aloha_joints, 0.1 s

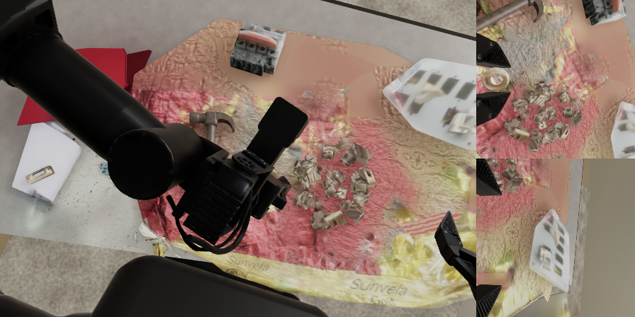R joints 20 -8 -30 -152 10 67 53, 380 -342 186, 80 20 -57, 25 -97 1, 103. L joints -92 38 -105 -144 140 -6 81, 308 4 190, 38 -16 -91, -26 -96 5, 32. Camera 150 -1 859, 24 10 -97, 37 -93 0
[-1.607, 0.667, -1.838, -2.509, 2.435, -0.107, 1.421, 0.31, 0.355, -0.137, -0.519, -2.656, 0.177, 1.176, 0.919, 1.00]

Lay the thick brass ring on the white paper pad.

[-1.608, 0.705, -1.853, -2.507, 2.437, -0.132, 1.414, 0.00, 0.355, -0.137, -0.519, -2.656, 0.177, 1.176, 0.919, 1.00]
